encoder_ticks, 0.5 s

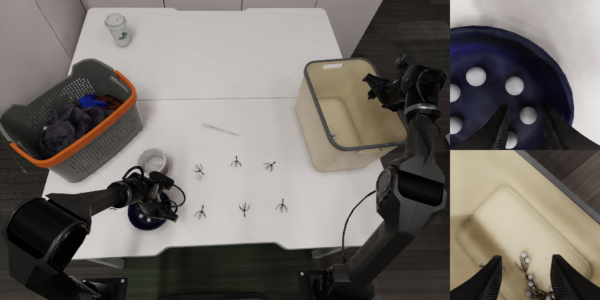R joints -21 119 -119 -2 65 21, 494 -500 256, 46 -18 -87, -64 -75 -18, 39. L joints -29 106 -44 -1 34 1, 232 175 25, -1 1 -100, -49 -87 0, 28. Camera -2 -2 866, 48 -5 -88, -3 -100 3
1805,3401,695,2027,2783,2289,39,1720,3249,1549,2039,2440,2057,28

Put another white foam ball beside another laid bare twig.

1805,3401,695,2027,2783,2289,40,1722,3258,1552,2032,2436,2065,12
